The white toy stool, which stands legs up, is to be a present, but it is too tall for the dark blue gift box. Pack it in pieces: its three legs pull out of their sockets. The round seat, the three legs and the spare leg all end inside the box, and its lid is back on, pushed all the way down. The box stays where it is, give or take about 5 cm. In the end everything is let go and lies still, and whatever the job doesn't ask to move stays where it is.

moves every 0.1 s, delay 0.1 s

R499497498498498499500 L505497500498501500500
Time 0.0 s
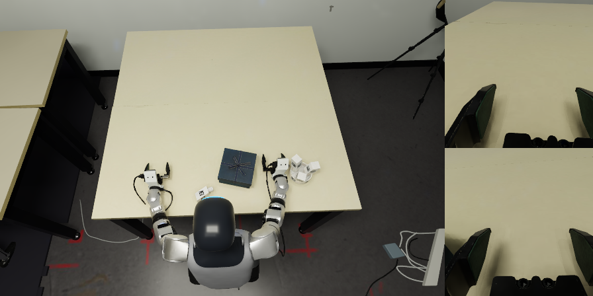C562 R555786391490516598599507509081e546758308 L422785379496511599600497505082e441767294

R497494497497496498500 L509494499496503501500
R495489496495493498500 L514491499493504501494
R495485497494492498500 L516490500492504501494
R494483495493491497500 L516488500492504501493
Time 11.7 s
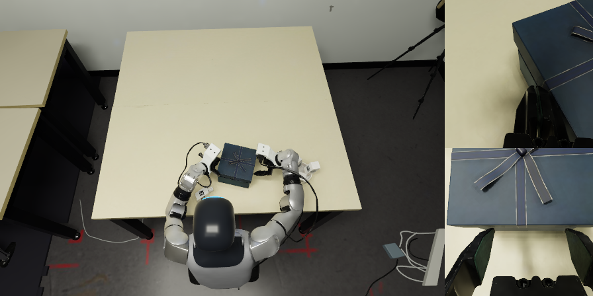C562 R532769368434574513524504597073e558734316 L494769376551560562576502435000e451754316

R487493502503496504500 L511496495500504497500
R487493502503496504500 L511496495500504497500
R487493502503496504500 L511496495499504497500
R487493502503496504500 L511496495499504497500
R488493502503496504500 L511496495499504497500
R488493502503496503500 L511496495500504497500
R487493501503496503500 L511496495500504497500
R487493501502496503500 L511496495500504496500
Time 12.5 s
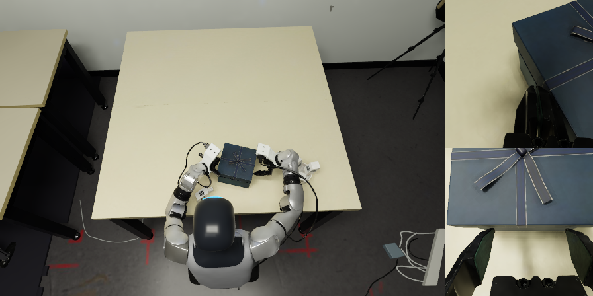C562 R532769368434574513524504597073e558734316 L494769376551560562576503435000e451754316

R487493501502496504500 L511496495500504496500
R488494501502496504500 L511496495499504496500
R488493502503496504500 L511495495500504497500
R488493502503496503500 L511495495500504497500
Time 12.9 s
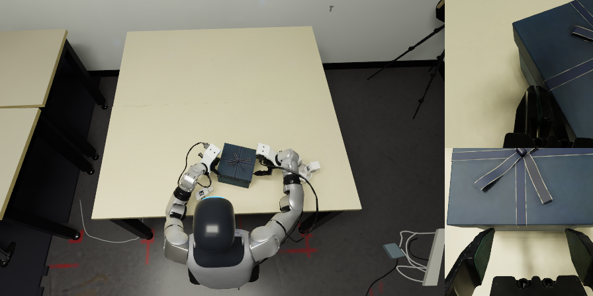C562 R532769368434574513524504597073e558734316 L494769376550561562576502435000e451754316

R488493502503496503500 L511495495500504497500
R474493497503495503500 L497495490500503497500
R460493493503494503500 L483495485500502497500
R459493492502494504500 L483494484500502496500
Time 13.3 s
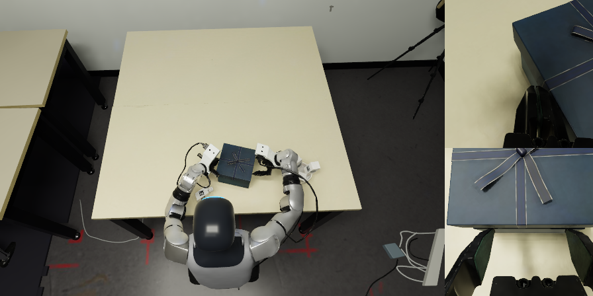C562 R529769367434574513523503597073e559734316 L492769375550561562577503436000e449755315

R458492491502494504500 L481493483500502496500
R455493489502494504500 L479493482500502496500
R449494487502493504500 L473494480500502496500
R463495491501494503500 L487494485499503496500
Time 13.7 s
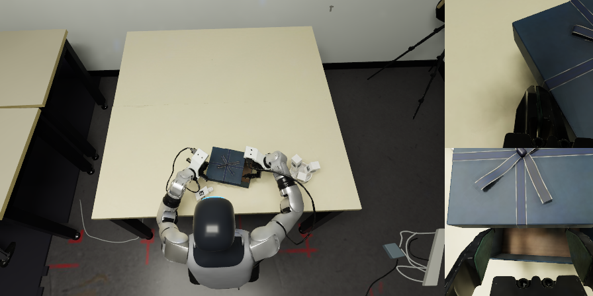C562 R518769364433574511519503598073e559736315 L480769370547560564579503439000e441757310

R463494490501494503500 L487494485500503496500
R459494489502494503500 L483494483500503495500
R451493488502494504500 L474495480500502496500
R464492492503495504500 L487493486500502496500
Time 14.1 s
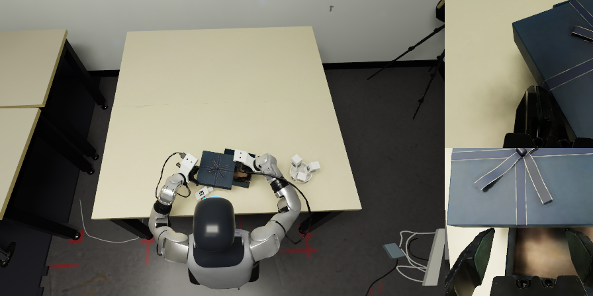C562 R507769360433574508517504599073e557737316 L469769365545561565581503441000e434757303

R464491491503494503500e490499508 L488493486501503495500e481494484
R459491490503493503500e486500510 L483495483500503495500e478493478
R452492488502493503500 L474496480500502495500
R465493492502496503500 L488493487501503495500
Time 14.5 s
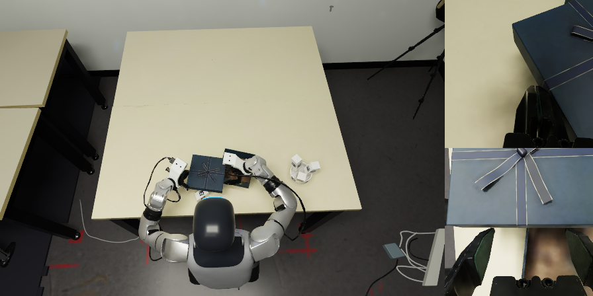C562 R497769357433574505513505599073e553738319 L459769360543561567583503444000e427755296

R465492492503495503500 L488491487501504495500
R459491490504494504500 L484492485501504495500
R451491488504493504500 L473495481500502496500
R464490492504495504500 L487494487501503495500
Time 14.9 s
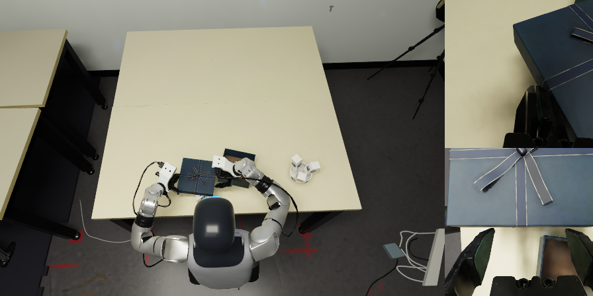C562 R488770353433574503511506599073e547739321 L449768356541561568585503447000e422753288

R463490492504495504500 L486493487501503495500
R458491490504494504500 L481495485501503495500
R450492488504493504500 L471498481500502496500
R451496489505494505500 L472502482501503496500
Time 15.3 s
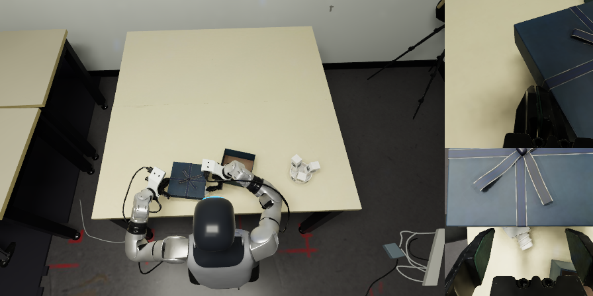C562 R478770350434575501508506599073e540741323 L439769352539560570587502450000e420751280

R452502489505494505500 L473506483501503496500
R458503492505495505500 L480507486501504497500
R462509493505495505500 L484513488501505497500
R463514493506496505500 L485521489501505497500
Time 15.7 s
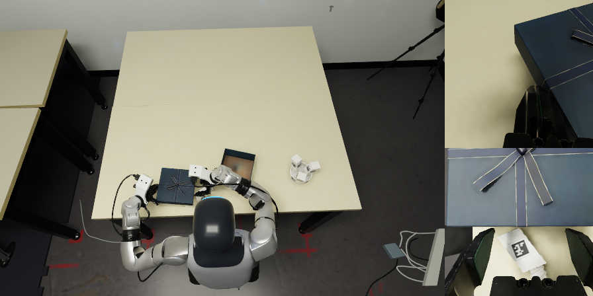C562 R466775346434575498505508600073e531743324 L428772347538560571588502452000e419750272

R469510494506496505500 L491518490500505497500
R471513493505496505500 L492523490500505498500
R471516493505496506500 L492527488499506498500
R472513493505496506500 L493525489499505498500
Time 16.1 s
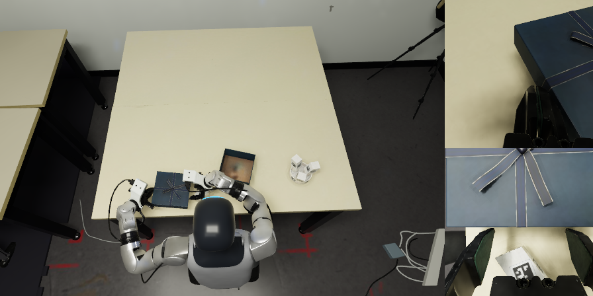C562 R460783344435576498505506600073e526746322 L422779345538558572588502452000e421752271

R475510494505496506500 L495522490498505499500
R476508495505496506500 L497521491498505499500
R479503495505497506500 L499517491498504499500
R482501496505496506500 L502516492498504499500
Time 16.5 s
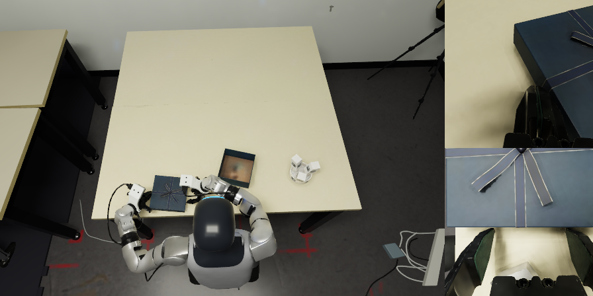C562 R456790343434575499505506600073e522749320 L418786343539557572587502451000e422754271

R484502496504496505500 L505515492498504499500
R489500495504497505500 L501512493497504498500
R493496493503497505500 L498507493497504498500
R496495493503497504500 L496504493497504498500
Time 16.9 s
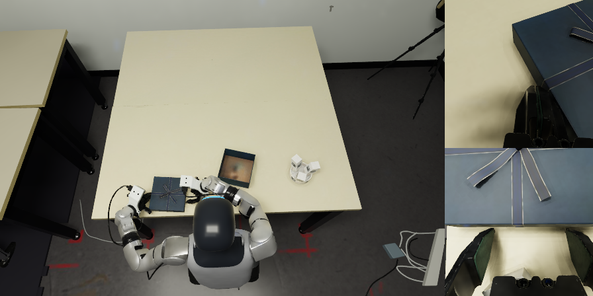C562 R456792343433574500504504600073e522750319 L418790343540557572587502450000e423756272

R496495493502497503500 L496503493498503500500
R496494494502497503500 L493502495
R498494495501497502500 L489500496
R501494495501498502500 L486500497
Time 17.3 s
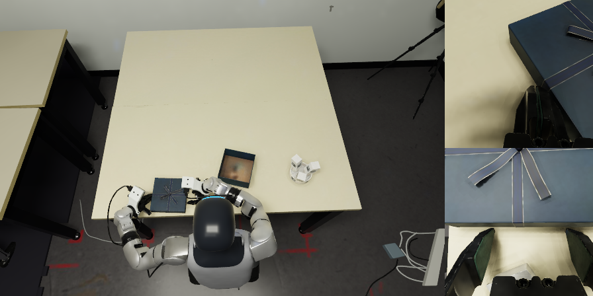C562 R457792343432573501503502600073e524751318 L419791342545557569584498446000e422756274

R502496495 L484499498
R500497495 L485500498499497502500
R498498496 L488500497499498502500
R497499496 L490500498499498502500
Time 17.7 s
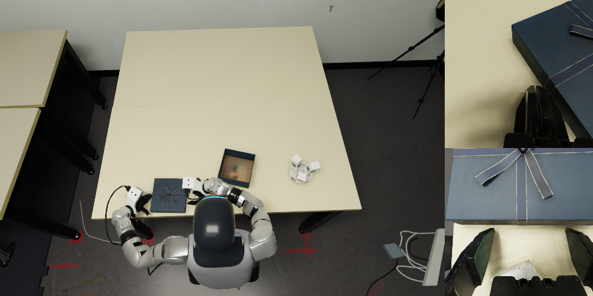C562 R457791342431572500502501600073e526751318 L417791342546556568584497445000e422755275

R497499496 L491500498499498503500
R497499497 L491500498499498503500
R497498497 L491499498499498503500
R498499498 L493499499
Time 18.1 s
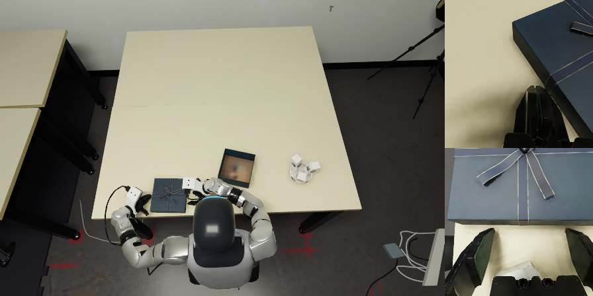C562 R457791341431572500502501600073e526752318 L416791341546557568584498445000e422755275

R498499499 L494500499
L496500500
L498500500
hold
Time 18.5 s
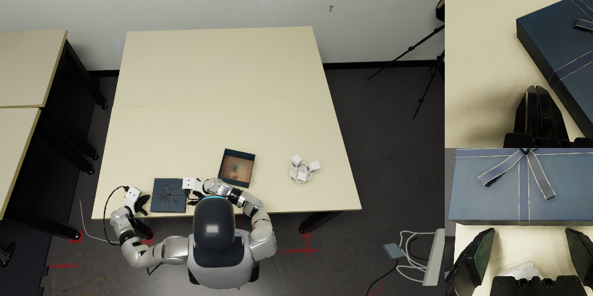C562 R457791341430572500502502600073e526752318 L415791341545558568584498446000e421754275

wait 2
R505490500501503503500 L500484500
R510479501501507507500 L500469500499502501500
R514466499502510510500 L505453501499503500500
R516459499502512513500 L511447502500504499500
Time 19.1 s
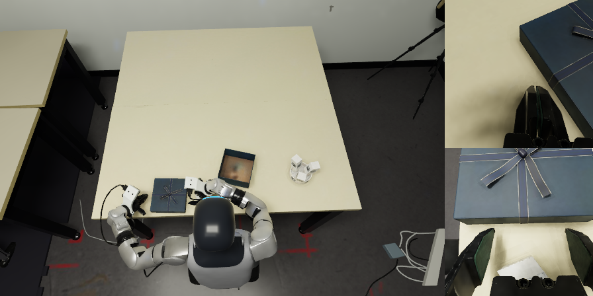C562 R459787341427568504507501600073e530753317 L414785341543560567584500446000e420751274

R521455498503514515500 L528457501499506500515
R525453499503516516500 L541469500498508500515
R534459499505519515500 L556484499497510501528
R540466500506521514500 L562492498496510502518
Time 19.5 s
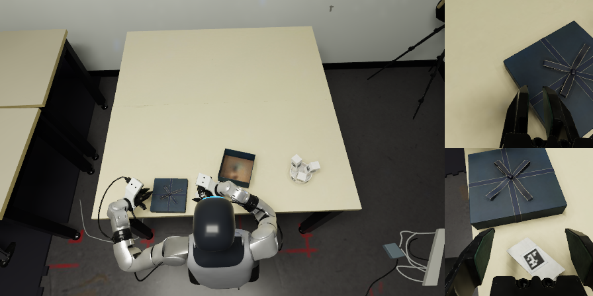C562 R467773342419555520525501597073e539758310 L423772341548562562579500439018e417746272

R549478500508523512494 L566499497496510502523
R552484500509524511494 L565502496495510503515
R553489500509523510495 L561504495495509503519
R550489502510522510500 L558506493494508503512
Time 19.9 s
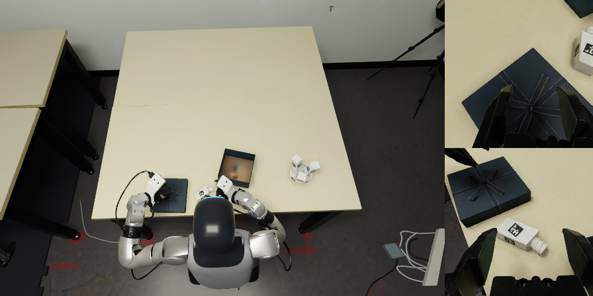C562 R485768342422542547552502585067e548764294 L445769343552565555572502430047e417746276

R548490503510521509500 L558512492493508503512
R546491503510520508500 L559517491493509503507
R548492502510521506500 L552523491492509503500
R551494501509522505500 L545525491493508504500
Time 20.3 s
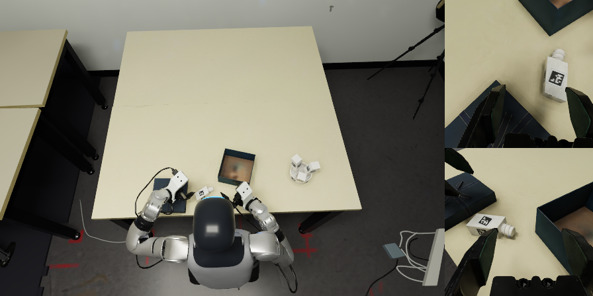C562 R503766344435529570573502568066e553764275 L465770343555569548564502423061e420750288

R557495500509524504495e498488457 L526519493495504503500
R561496500510526503495e495488463 L513511495497502502500e503500506
R564497500509527503500 L502505498e496494500
R564497500509527503500 L504501498
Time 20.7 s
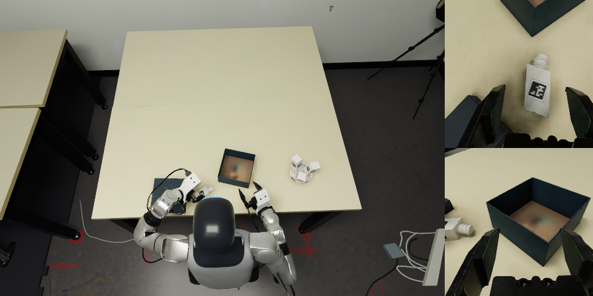C562 R523766345458519589590500543062e552760260 L473775342554573542561501421061e424753294

R565500499508527502500 L505500500
R566503497506528502500 L504500500
R568507496503529502500
R569509495501529501500 Le496493500
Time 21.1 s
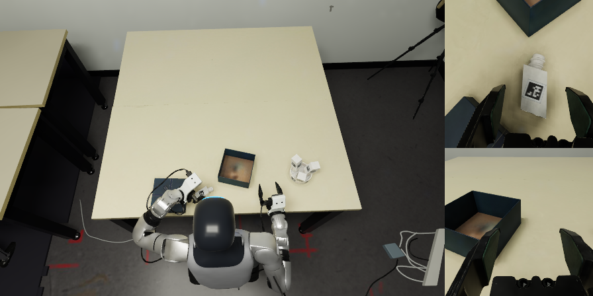C562 R546765347490508599599500510062e547760256 L473776341555573541560500420061e423752294

R569512495499529501500 Le495493500
R568512495499529501500
R557512495498524501500
R547512494498520501500
